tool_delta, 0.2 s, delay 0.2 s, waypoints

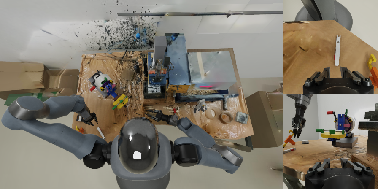R 21 1205 316, -92 16 35, 35 1 94, 27. L -363 1199 223, 15 96 -24, -76 -5 -65, 27. Camera 1283, -1 93 36, 100 1 0

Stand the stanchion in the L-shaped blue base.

R500500500500501500501 L501503511500500503501
